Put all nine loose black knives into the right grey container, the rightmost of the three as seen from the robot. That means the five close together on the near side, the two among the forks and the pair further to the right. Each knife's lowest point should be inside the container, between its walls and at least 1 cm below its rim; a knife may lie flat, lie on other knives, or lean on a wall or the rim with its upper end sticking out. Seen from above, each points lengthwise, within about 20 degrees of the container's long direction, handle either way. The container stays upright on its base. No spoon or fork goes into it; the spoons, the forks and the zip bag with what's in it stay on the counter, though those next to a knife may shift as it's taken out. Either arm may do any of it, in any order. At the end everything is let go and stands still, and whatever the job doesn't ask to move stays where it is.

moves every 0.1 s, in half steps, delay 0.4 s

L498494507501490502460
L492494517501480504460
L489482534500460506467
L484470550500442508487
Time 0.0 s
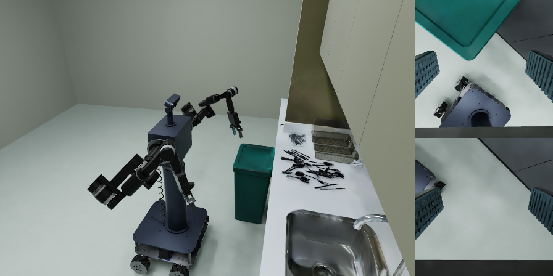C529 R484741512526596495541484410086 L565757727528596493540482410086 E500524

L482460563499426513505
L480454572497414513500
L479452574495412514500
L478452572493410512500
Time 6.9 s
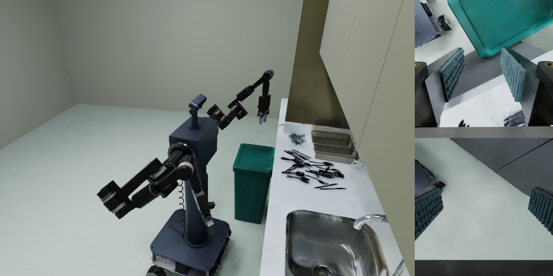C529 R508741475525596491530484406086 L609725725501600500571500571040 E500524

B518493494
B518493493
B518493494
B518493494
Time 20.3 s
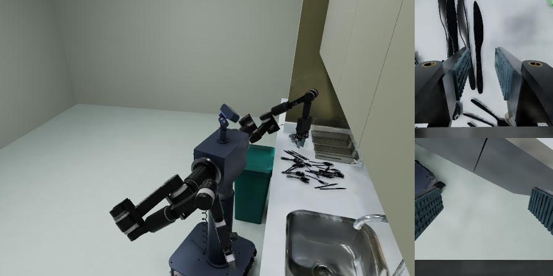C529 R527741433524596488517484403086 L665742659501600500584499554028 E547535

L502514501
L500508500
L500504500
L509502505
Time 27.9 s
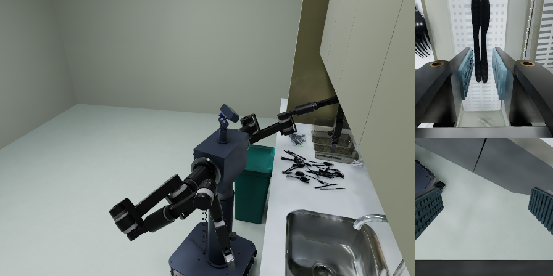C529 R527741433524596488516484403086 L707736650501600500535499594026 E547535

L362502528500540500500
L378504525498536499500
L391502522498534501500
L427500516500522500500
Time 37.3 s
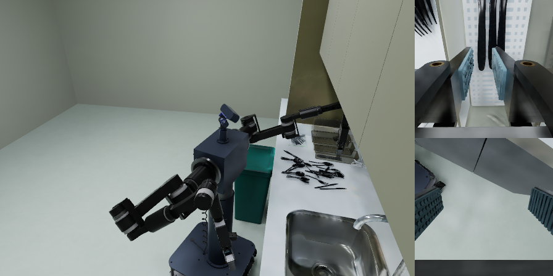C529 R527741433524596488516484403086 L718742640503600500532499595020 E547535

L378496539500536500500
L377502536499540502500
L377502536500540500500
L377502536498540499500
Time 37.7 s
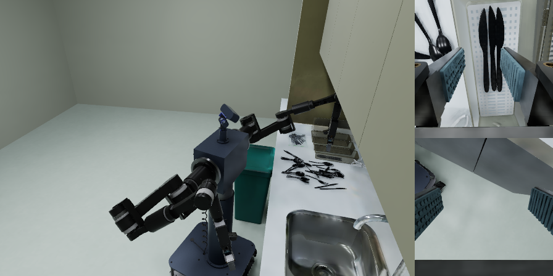C529 R527741433524596488516484403086 L697734647501600500543499590041 E547535

L379504535498540499500
L393502529500534500500
L412500524500528500500
L440500518500518500500
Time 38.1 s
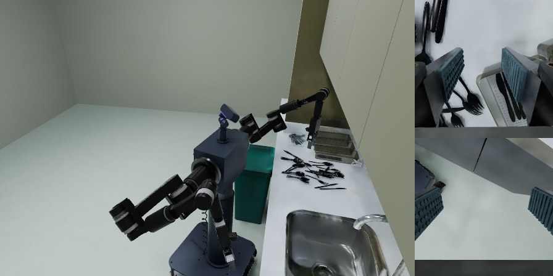C529 R527741433524596488516484403086 L670734654501600500569500573041 E547535

L463500512500510500500
L484500504
hold
hold
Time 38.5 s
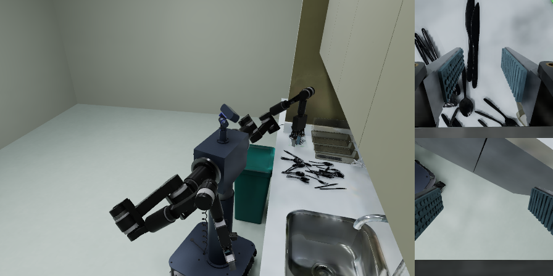C529 R528741433524596488517484403086 L651735660501600500582499557041 E547535

hold
L516520490500500500489
L534540477500500500489
L540554470500500500492
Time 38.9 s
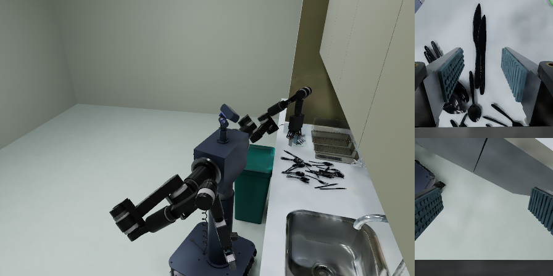C529 R528741433524596488517484403086 L649735660501600500584499555041 E547535

L543564469
L529554480
L516542490
L507526496
L502516499
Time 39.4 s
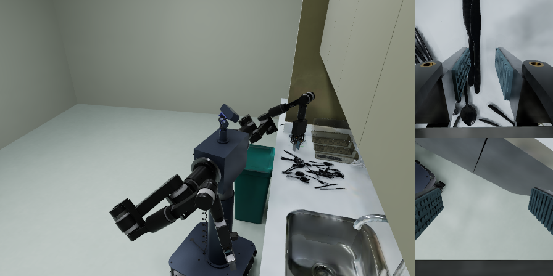C529 R528741433524596488517484403086 L657745654501600500584499555028 E547535

L500508500
L500506500
L511502505
L519502512
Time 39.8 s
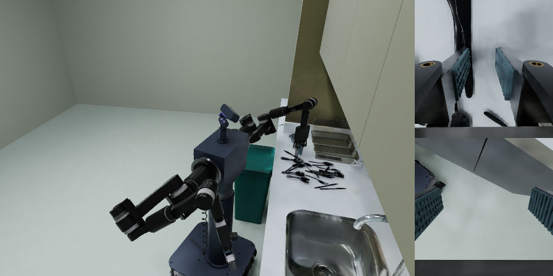C529 R528741433524596488517484403086 L659752653501600500584500555028 E547535

L523502515
L525500516
L514490508
L500500500
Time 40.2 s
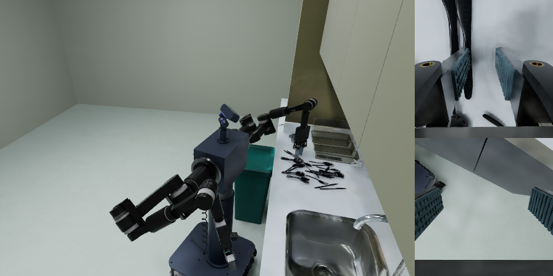C529 R528741433524596488517484403086 L661752654501600500584500554029 E547535

L500500500
L503498503
L503500503
L498484501
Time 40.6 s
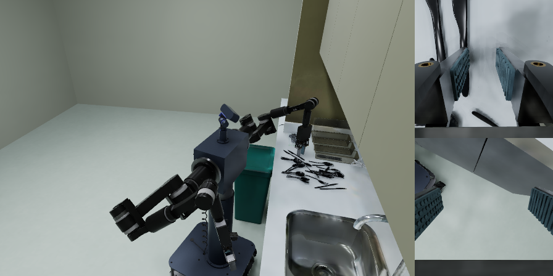C529 R528741433524596488517484403086 L663751655501600500583499555029 E547535

L497468503
L471452519500502500513
L445442536500502500513
L455456530500500500510
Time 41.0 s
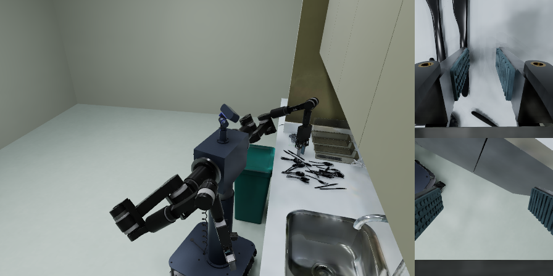C529 R528741433524596488517484403086 L663750656501600500584499555029 E547535

L471472521
L484488510
L495496503
hold
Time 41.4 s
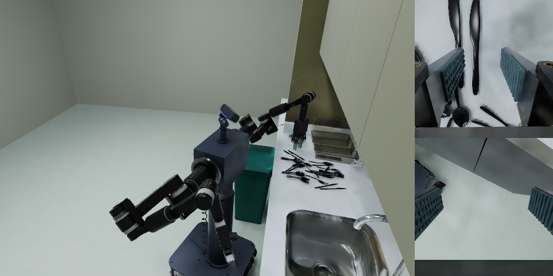C529 R527741433524596488517484403086 L655740661500600500584500554041 E547535

hold
hold
L518516468497502497480
L538534434493502494480
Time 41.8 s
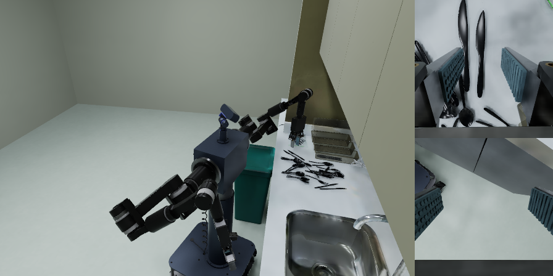C529 R527741433524596488517484403086 L654738662501600500584499554041 E547535

L546546418492502493487
L549552413492504493505
L533544439495504494500
L516534467
L508522486
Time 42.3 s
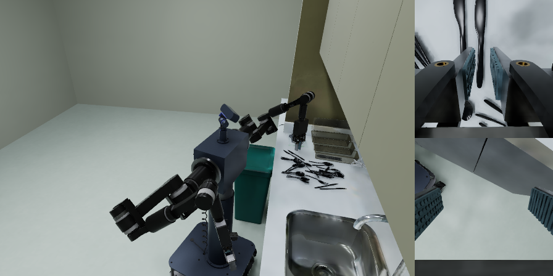C529 R528741433524596488517484403086 L660744651504600496584499554017 E547535

L503514497
L500508500
L500506500
L500502500500500500490
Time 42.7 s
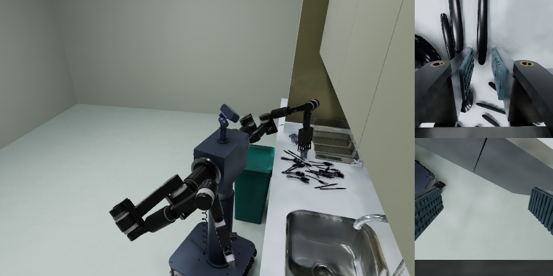C529 R527741433524596488517484403086 L665752641507600493586498552020 E547535

L500502500500500500490
L499498502500500500492
L501496502
L501496502
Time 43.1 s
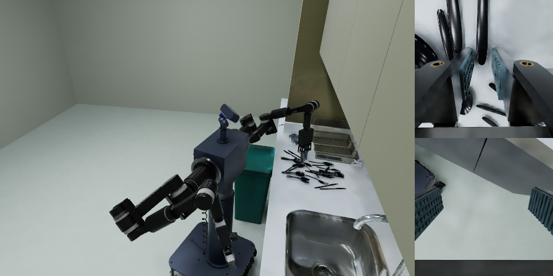C529 R528741433524596488517484403086 L665752641507600493585498552018 E547535

L500496500
hold
hold
L500486500
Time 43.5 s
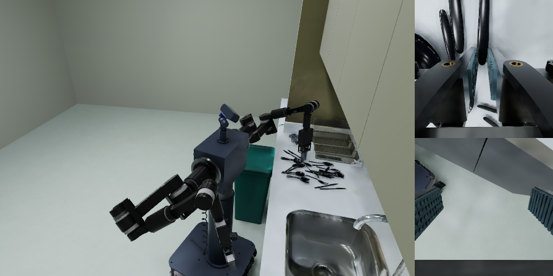C529 R528741433524596488517484403086 L665752641507600493585498552010 E547535

L500474500
L500450500499500502500
L500430500497500503500
L501442498
L501462498
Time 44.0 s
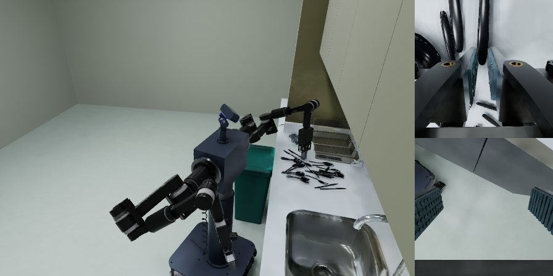C529 R528741433524596488517484403086 L665749642507600493585498552010 E547535

L500482500
L500494500
hold
hold
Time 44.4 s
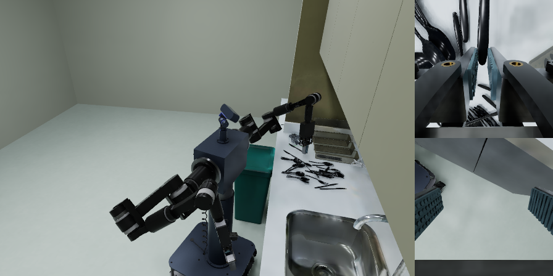C529 R528741433524596488517484403086 L665738642506600492585500552010 E547535

L511496499500496500500
L523492501500492500500
L550484500498484499500
L573480499498476499500
L599486498499470498500
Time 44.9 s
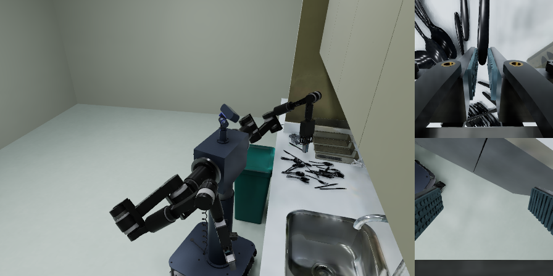C529 R528741433524596488517484403086 L666737641505600492585500553010 E547535

L618492498499464498500
L624496498499460498500
L622498497499460498500
L625498496497460495500
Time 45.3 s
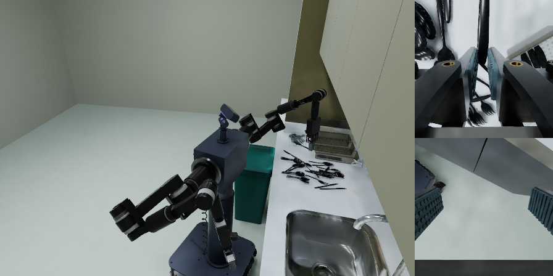C529 R528741433524596488517484403086 L680733642508599492575500567010 E547535

L625498496499462496500
L607518499500466500500
L592538494501470502500
L553562497503484505500
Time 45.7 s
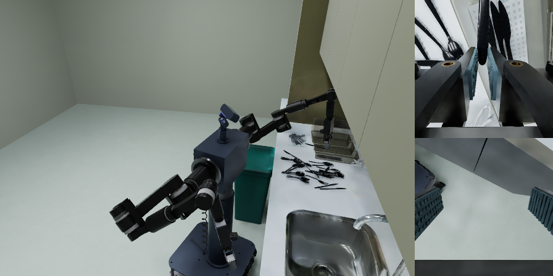C529 R528741433524596488517484403086 L707733642512599493551500586010 E547535

L514578494504496507500
L502560499502498507500
L500536500
L500518500501500502512
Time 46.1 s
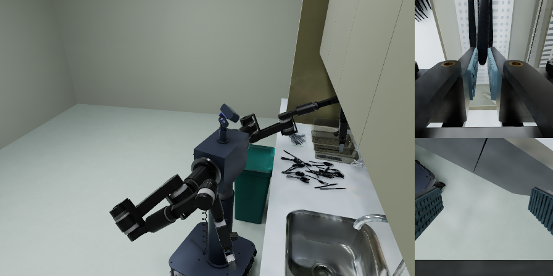C529 R527741433524596488517484403086 L726740641513599496532499595010 E547535

L499508502499500502512
L499502498500500500509
hold
hold
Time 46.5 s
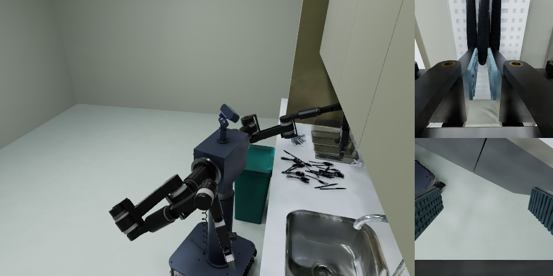C529 R527741433524596488516484403086 L727749641509600497532500595013 E547535

hold
hold
L500488500
L498476501
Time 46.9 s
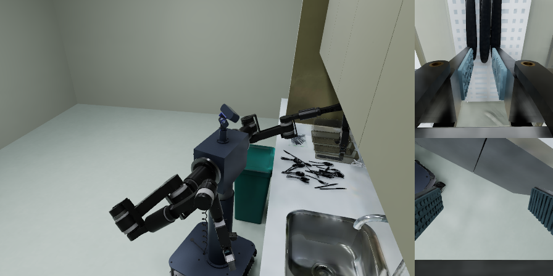C529 R527741433524596488516484403086 L726749641509600497532500595021 E547535

L475456507501500504500
L454442515502500509500
L424444523503506509521
L399448531505510510521
L385472537502520507516
L383492536499530502500
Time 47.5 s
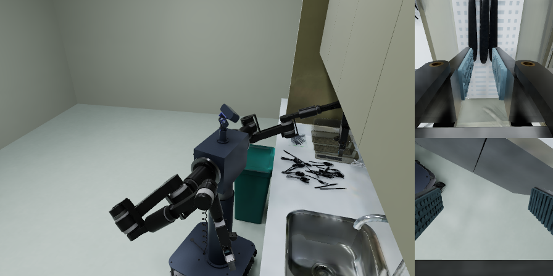C529 R527741433524596488516484403086 L721741643506600498532500595021 E547535

L377500536499534502500
L380502533500534500500
L378502533500536500500
L378502531500534500500
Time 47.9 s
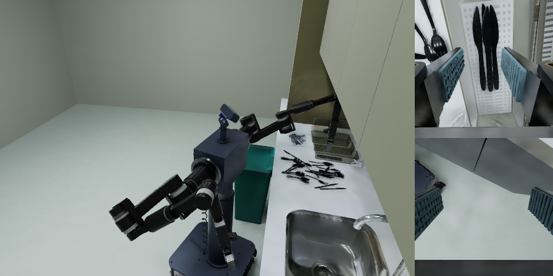C529 R527741433524596488516484403086 L698734649501600500546500589041 E547535

L378502531500534500500
L378504531498534499500
L394502527498530499500
L412502522500524500500
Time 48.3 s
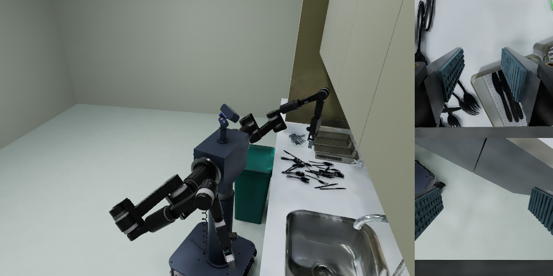C529 R527741433524596488516484403086 L672735655501600500568499574041 E547535

L439502515500516500500
L464500508500510500500
L484500504
L496500501
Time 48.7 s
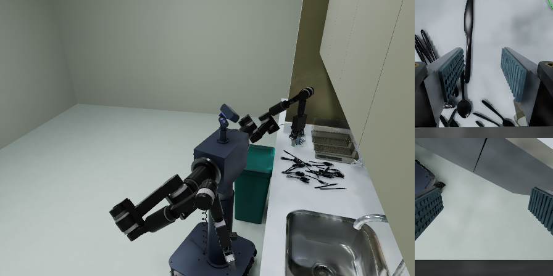C529 R527741433524596488517484403086 L649735661501600500582500557041 E547535

hold
hold
L516520488500500500489
L532538476500500500489
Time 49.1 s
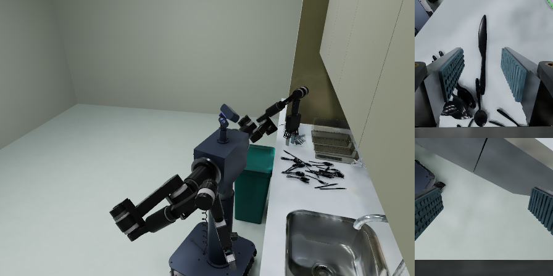C529 R528741433524596488517484403086 L645735662501600500585500553041 E547535

L543554469500500500492
L546562466
L530554478
L516542488
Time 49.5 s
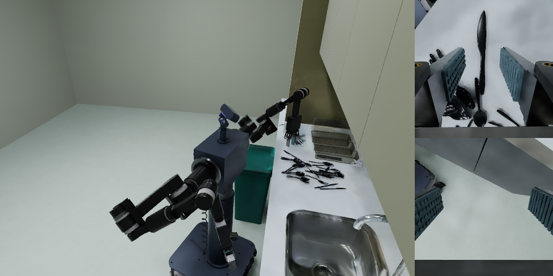C529 R528741433524596488517484403086 L647739660501600500585500553027 E547535

L506526495
L500514500
L500508500
L500506500
